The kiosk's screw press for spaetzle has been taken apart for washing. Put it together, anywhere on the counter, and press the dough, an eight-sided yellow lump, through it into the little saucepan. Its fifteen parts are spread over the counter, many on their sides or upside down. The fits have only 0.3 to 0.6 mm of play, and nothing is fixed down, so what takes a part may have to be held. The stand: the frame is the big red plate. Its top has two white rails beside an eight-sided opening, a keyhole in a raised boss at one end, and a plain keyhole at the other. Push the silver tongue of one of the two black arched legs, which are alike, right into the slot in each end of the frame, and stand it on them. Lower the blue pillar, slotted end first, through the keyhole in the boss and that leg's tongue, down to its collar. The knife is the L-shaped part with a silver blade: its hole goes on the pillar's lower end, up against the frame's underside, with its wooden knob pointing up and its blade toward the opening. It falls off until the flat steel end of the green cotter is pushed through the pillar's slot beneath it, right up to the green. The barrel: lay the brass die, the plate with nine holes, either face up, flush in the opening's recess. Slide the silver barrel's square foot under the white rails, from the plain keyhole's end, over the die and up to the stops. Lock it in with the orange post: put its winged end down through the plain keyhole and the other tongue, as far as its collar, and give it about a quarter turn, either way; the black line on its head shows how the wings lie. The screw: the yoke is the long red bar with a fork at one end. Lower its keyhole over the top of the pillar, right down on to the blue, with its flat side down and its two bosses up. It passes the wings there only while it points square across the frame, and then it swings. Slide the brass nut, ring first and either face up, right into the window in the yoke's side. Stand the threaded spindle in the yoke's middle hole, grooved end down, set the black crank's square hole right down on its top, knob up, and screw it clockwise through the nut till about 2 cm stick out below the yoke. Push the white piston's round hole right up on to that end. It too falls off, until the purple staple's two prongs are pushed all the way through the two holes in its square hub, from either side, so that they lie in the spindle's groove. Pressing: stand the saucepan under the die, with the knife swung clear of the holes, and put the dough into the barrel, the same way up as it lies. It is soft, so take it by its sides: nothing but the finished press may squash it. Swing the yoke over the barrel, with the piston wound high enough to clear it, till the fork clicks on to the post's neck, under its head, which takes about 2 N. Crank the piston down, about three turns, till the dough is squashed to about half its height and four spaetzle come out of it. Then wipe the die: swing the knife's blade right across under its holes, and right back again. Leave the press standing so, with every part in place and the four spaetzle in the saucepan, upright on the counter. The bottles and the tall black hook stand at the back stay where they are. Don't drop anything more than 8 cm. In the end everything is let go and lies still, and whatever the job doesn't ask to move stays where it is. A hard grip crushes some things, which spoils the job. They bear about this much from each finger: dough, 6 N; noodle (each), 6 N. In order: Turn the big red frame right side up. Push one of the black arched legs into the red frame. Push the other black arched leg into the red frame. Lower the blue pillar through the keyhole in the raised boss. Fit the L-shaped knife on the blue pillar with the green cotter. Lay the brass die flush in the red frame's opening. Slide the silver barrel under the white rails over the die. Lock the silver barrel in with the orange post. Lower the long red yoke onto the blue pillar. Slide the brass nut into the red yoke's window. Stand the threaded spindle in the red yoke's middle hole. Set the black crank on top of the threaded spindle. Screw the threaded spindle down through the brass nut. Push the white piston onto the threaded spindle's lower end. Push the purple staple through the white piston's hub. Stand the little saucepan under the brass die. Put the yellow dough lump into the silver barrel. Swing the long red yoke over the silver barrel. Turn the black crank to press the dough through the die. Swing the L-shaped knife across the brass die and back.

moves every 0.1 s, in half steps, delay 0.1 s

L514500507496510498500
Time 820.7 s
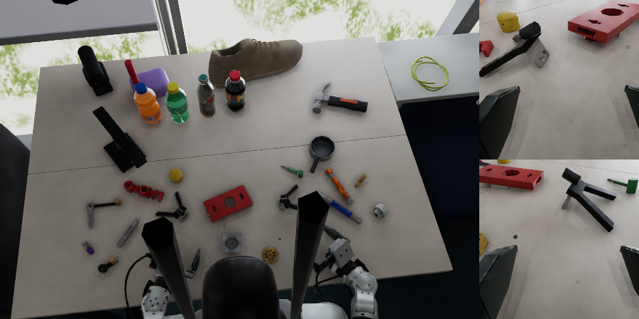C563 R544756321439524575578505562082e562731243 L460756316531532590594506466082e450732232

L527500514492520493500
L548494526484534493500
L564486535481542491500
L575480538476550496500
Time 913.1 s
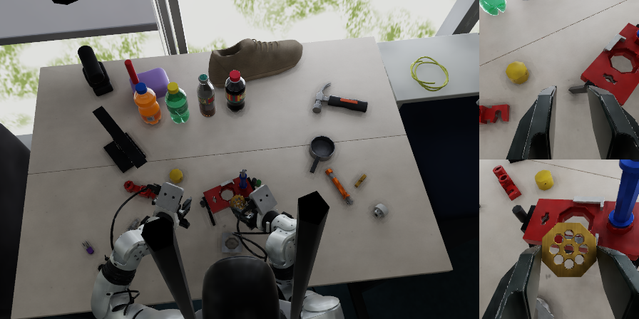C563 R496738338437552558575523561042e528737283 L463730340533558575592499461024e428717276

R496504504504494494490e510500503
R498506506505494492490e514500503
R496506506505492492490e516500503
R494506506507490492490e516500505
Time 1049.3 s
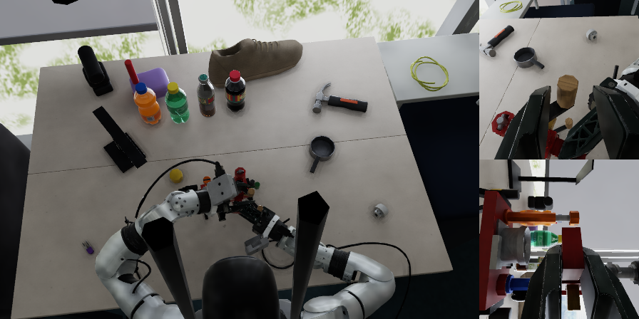C563 R493727335418497557501400497012e571718285 L505707333587540530529509405033e434701293

L508504507
L508502507504500500467
L504500504504500500467
L500498504504500500480
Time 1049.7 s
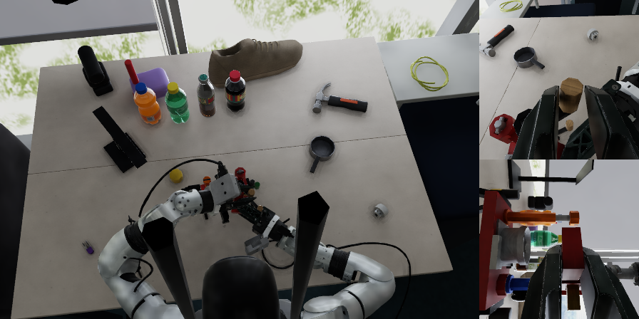C563 R493727335418497557501400497012e571718285 L505708334587539531530509405015e434702294

L500498500502500502485
L500500500502500502485
L500500500502500502485
hold
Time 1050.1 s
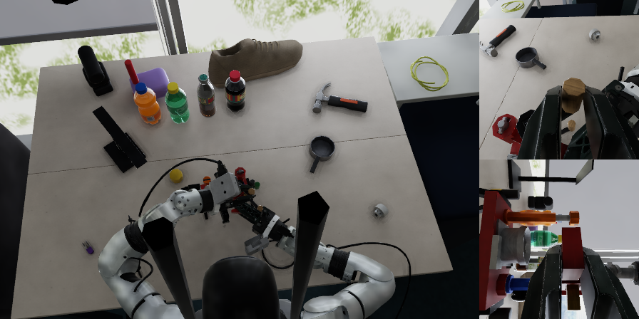C563 R493727335418497557501400497012e571718285 L505708334587540530529509405015e434702294

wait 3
L496500498498500500490
L494500494496500498490
L487498489492500495490
L481496489488500495490
L479496490486500495490
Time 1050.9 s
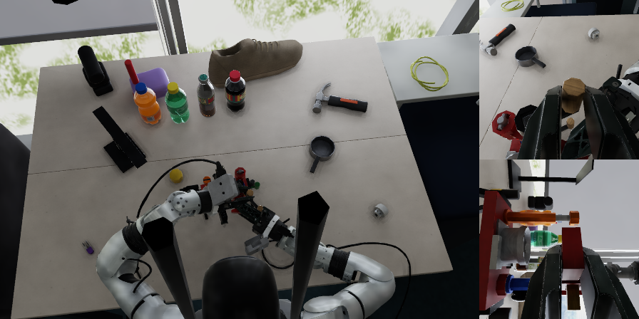C563 R493727335418497557501400497012e571718285 L504708333587540530529507405015e433701293

L477496492486500493490
L474498494486502493490
L474498496488502493490
L476498498494500496490
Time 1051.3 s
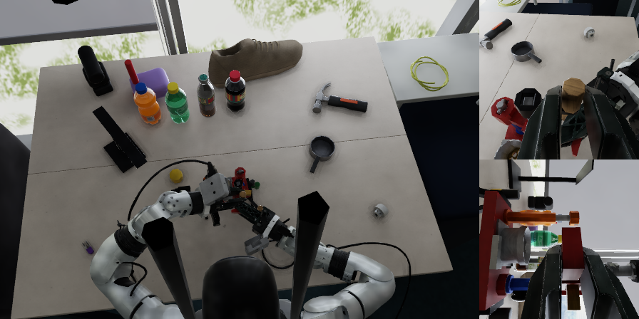C563 R493727335418497557501400497012e571718285 L500707332588540527529501404015e431701290

L476498500
L476500504
L475498508
L475500514
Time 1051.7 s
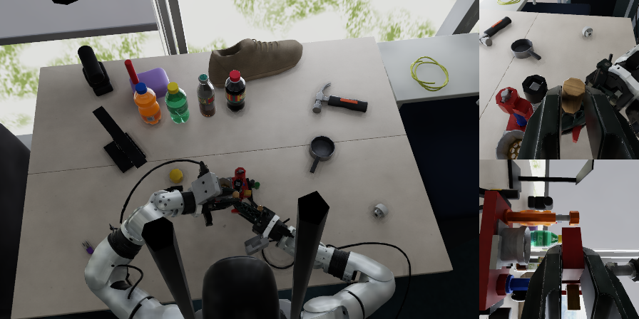C563 R493727335418497557501400497012e571718285 L495707333588539527529500404015e429700288

L475500516
L479500518
L478502520
L482504521
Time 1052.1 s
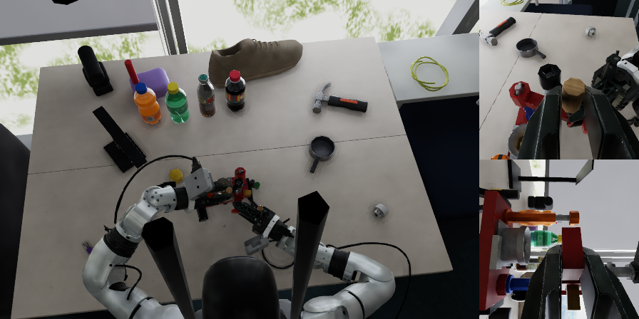C563 R493727335418497557501400497012e571718285 L492707335588539527530500404015e429700288

L486500523
L492500525
L494500526
L496502526
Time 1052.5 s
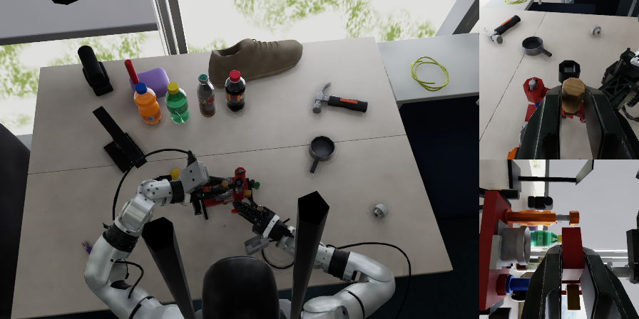C563 R493727335418497557501400497012e571718285 L490707340588539528530500405015e430700289

L498500524
L502500524
L504500524
L508502523
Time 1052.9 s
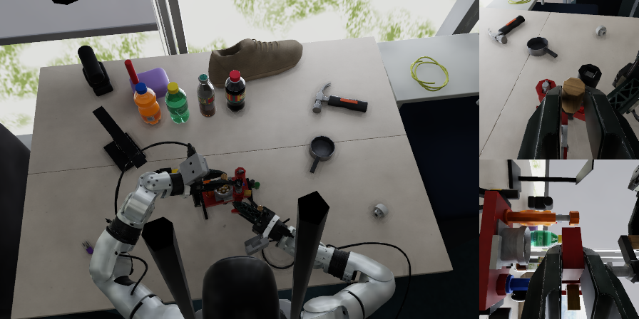C563 R493727335418497557501400497012e571718285 L490707344588539528530499405015e432699292

L510502523
L514500521
L517500519
L519500515
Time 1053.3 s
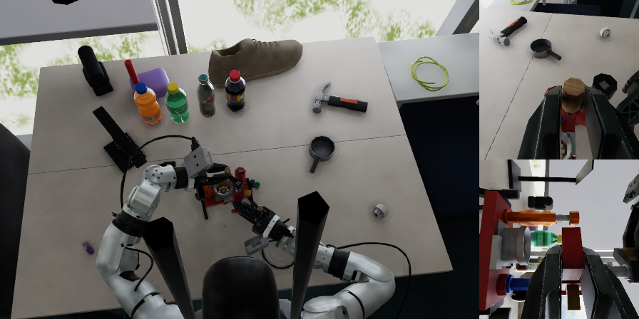C563 R493727335418497557501400497012e571718285 L493707348588539528530499405015e435699295

L521500512
L523500510
L523500508
L520500503
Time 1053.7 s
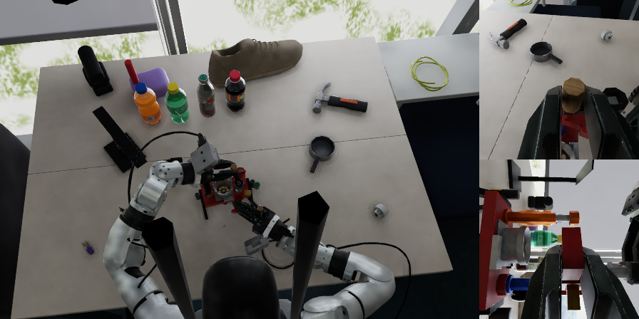C563 R493727335418497557501400497012e571718285 L497707350588539527530499404015e438699298

L516500501
L508500499
L506500498
L504498498
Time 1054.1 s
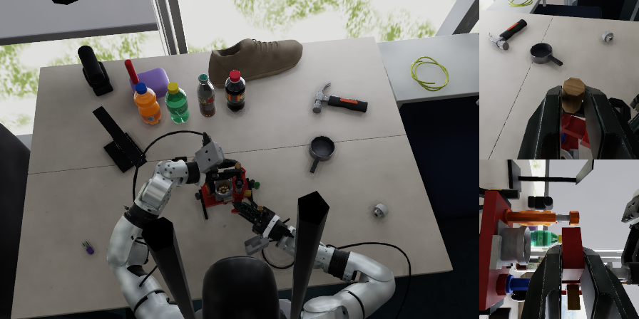C563 R493727335418497557501400497012e571718285 L498707350588539528530499405015e439699298

hold
L502498498
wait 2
L506500498
L510500501
L516502499
L520500497
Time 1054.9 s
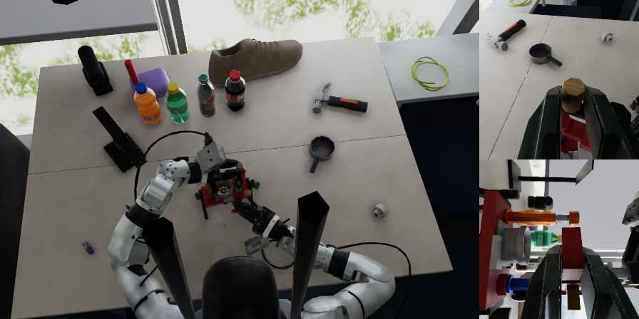C563 R493727335418497557501400497012e571718285 L500708350588539527530499405015e440699299

L523502492
L525502488
L523502484
L521502482
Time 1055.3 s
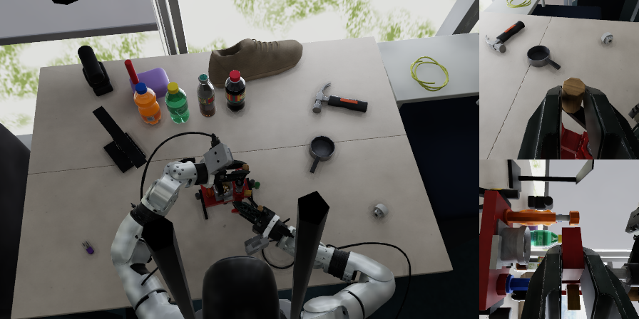C563 R493727335418497557501400497012e571718285 L504708349588540528530500405015e441700300

L518502479
L516502477
L514502475
L510502475
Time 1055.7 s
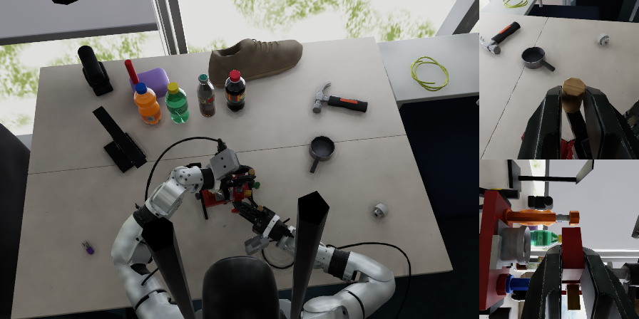C563 R493727335418497557501400497012e571718285 L507708345588539527530500405015e441701299

L506504472
L502504472
L500504472
L498504472
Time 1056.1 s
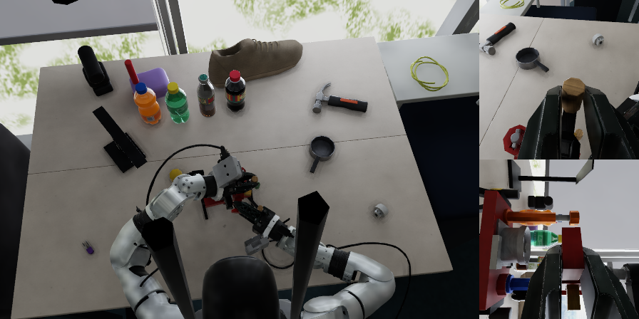C563 R493727335418497557501400497012e571718285 L508708341588539528530500405015e439702298

L496504474
L492504473
L490504473
L488504475
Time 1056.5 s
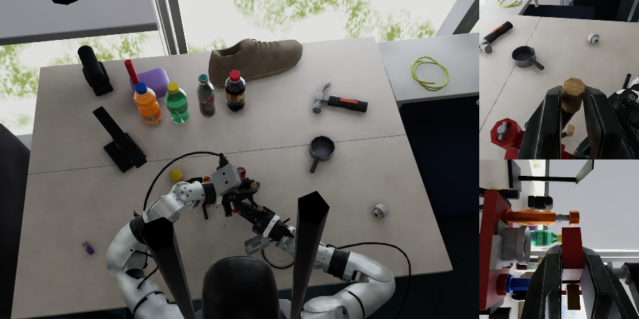C563 R493727335418497557501400497012e571718285 L506709337588539528530501405015e437703296

L484504479
L482504479
L477504482
L477504486
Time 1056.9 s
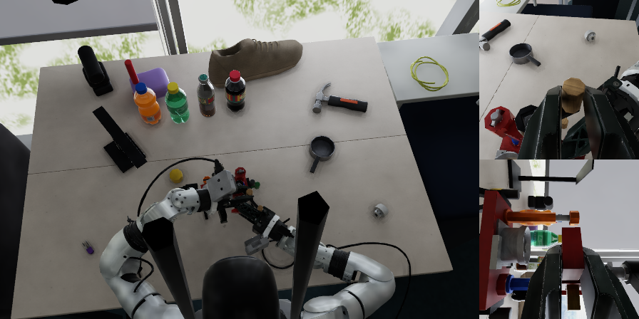C563 R493727335418497557501400497012e571718285 L503709334588539528530501405015e433703293

L475502490
L475502492
L474502496
L474502500
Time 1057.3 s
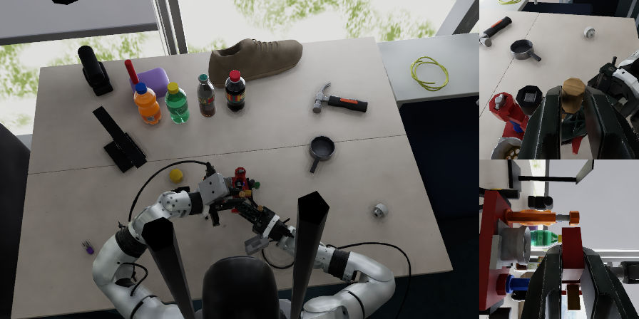C563 R493727335418497557501400497012e571718285 L499709333588539528530500405015e431703290

L474504504
L471504510
L473502514
L473502516
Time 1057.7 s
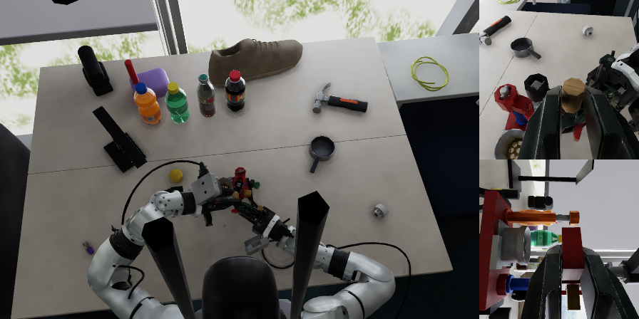C563 R493727335418497557501400497012e571718285 L496709333588539526529500404015e429703288

L479502516
L485504515
L489506511
L494504506
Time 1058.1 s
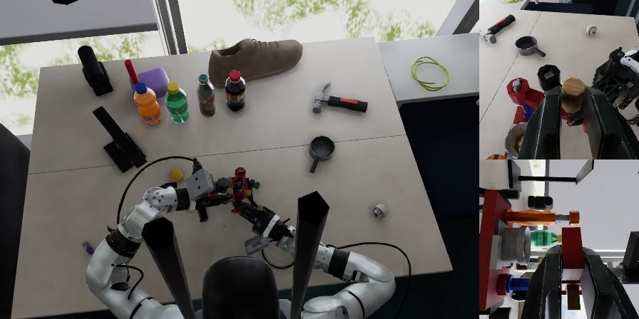C563 R493727335418497557501400497012e571718285 L493709335588539527530499404015e429702288

L496502504
L498502502
L498502502
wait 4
L498502504
L498500504
L493500512
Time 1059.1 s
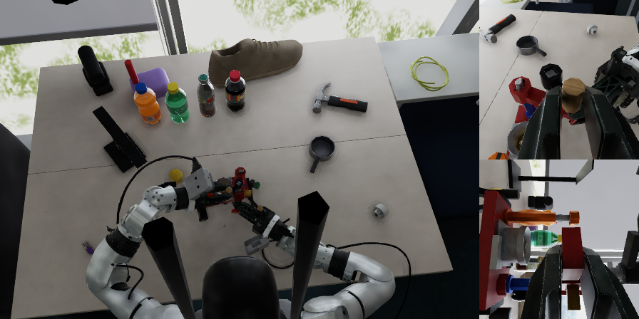C563 R493727335418497557501400497012e571718285 L493709336588539527529499404015e429702288

L489500515
L488500521
L488500521
L494500524
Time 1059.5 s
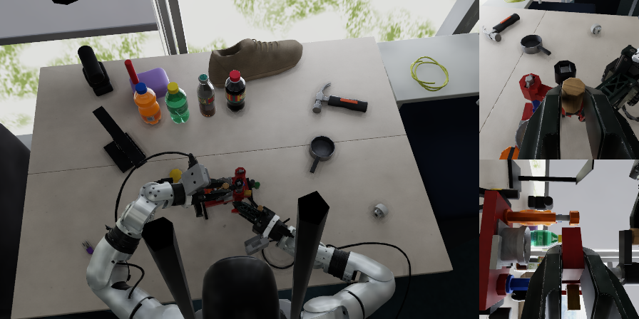C563 R493727335418497557501400497012e571718285 L490709339588538527530499405015e430702289

L494498524
L500498526
L500498526
L506498525
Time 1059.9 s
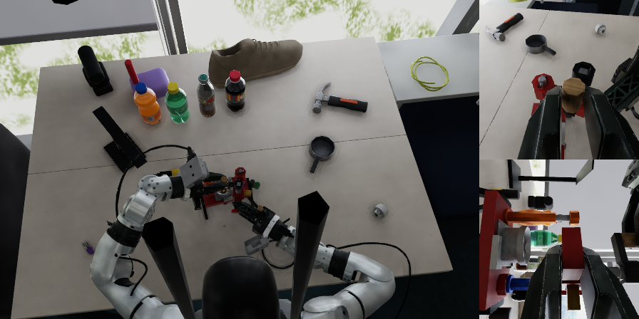C563 R493727335418497557501400497012e571718285 L490709343588539527530499405015e432702291

L508498523
L514498521
L514498521
L519498517
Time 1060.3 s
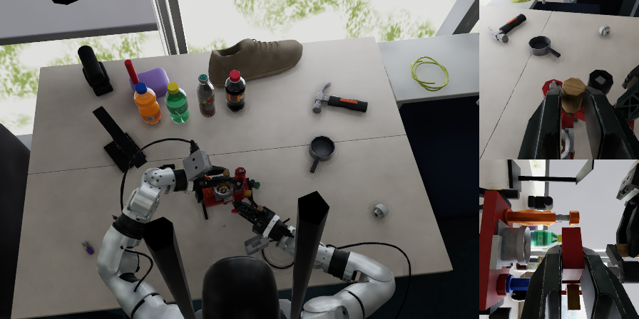C563 R493727335418497557501400497012e571718285 L492710347588539527530499405015e435701295

L519498515
L523498512
L525496510
L527496508
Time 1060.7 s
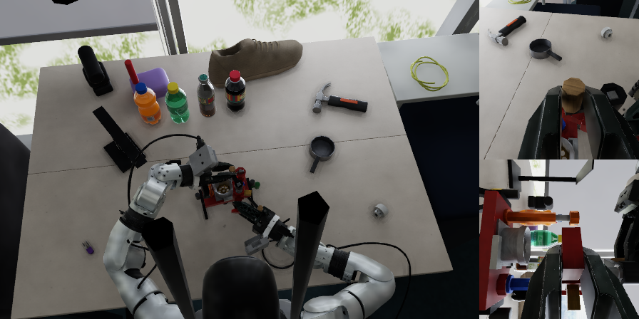C563 R493727335418497557501400497012e571718285 L496710349588538527530499405015e438701297

L526498504
L522498500
L516498497
L512496497
